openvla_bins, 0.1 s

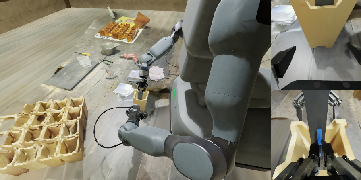R 34 60 905, -16 97 -17, -98 -14 14, 7. L 20 139 879, 17 -22 96, 98 14 -14, 101. Camera 809, 0 -71 -70

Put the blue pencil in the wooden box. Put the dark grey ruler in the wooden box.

127 128 127 128 128 128 51 128 128 128 128 128 128 254
